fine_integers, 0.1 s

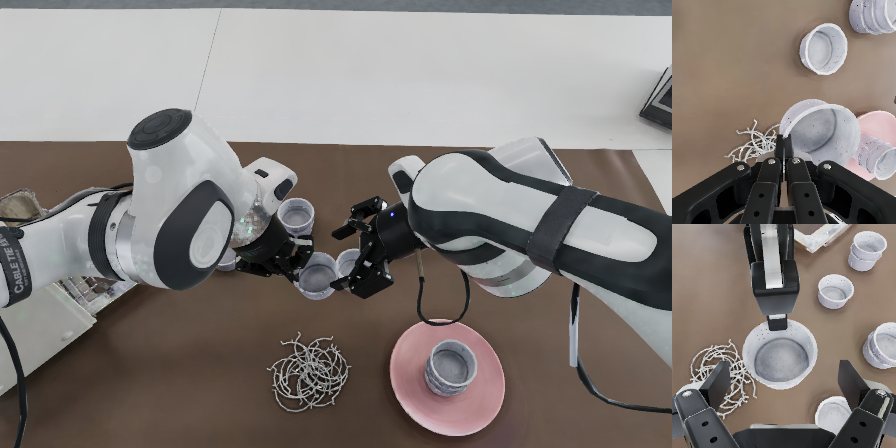R 486 8 198, 1 71 -71, 100 -3 -1, 88. L 479 75 166, 2 -32 -95, 7 -94 32, 3. Camera 151 16 792, 56 -2 -83, 0 -100 2
48570,806,19803,-17887,-17283,-7326,8840,47908,7465,16566,28109,1033,81,343

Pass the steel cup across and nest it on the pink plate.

48572,808,19804,-17868,-17305,-7344,8840,48218,7257,16705,28088,1029,120,3
